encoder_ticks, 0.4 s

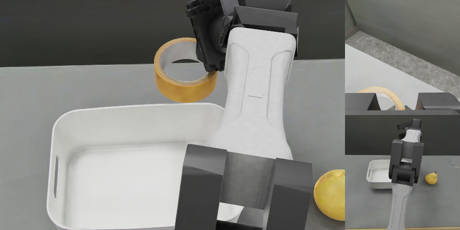R joints -34 127 116 -30 -32 -27, 521 -258 159, 82 10 -56, 13 -99 2, 14. Camera 12 7 721, 58 -24 -78, -38 -92 0
1665,3497,3367,1705,1679,1742,14

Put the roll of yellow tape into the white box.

1715,3344,3188,1710,1701,1759,0
